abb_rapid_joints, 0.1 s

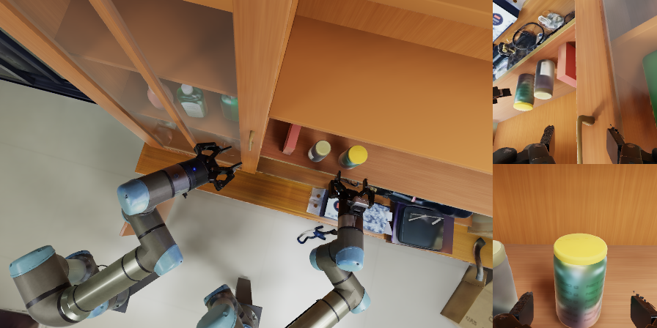R joints 46 -84 98 -162 -53 159, 676 -550 869, 90 -4 -43, -4 -100 0, 87. L joints 44 -76 56 -128 -91 1, 614 -148 1061, 58 -61 -53, 73 68 1, 51. Camera 444 -223 1919, 18 4 -98, 22 -98 0
T_ROB_R: MoveAbsJ [45.8,-84.3,98.3,-161.7,-52.6,159.4], vmax, fine, tool0;
T_ROB_R: g_MoveTo 87.1;
T_ROB_L: MoveAbsJ [43.9,-76.1,56.1,-128.4,-91.0,1.4], vmax, fine, tool0;
T_ROB_L: g_MoveTo 51.0;

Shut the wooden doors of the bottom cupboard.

T_ROB_R: g_MoveTo 87.5;
T_ROB_L: MoveAbsJ [43.9,-76.1,56.1,-128.5,-91.0,1.4], vmax, fine, tool0;
T_ROB_L: g_MoveTo 51.1;
